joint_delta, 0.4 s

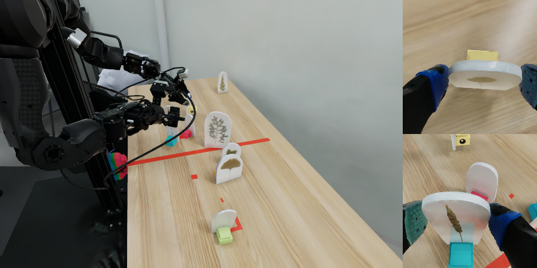R joints 2 23 -43 95 15 13 -17, 263 47 144, 51 73 -47, 82 -57 0, 47. L joints -12 -38 21 60 -34 -22 17, 367 246 78, 69 -27 -68, -36 -93 0, 57. Camera 196 -592 526, 21 78 -59, 96 -27 0

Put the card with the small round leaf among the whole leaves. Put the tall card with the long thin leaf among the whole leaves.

R478600574555570533507457 L631456481714475563557459
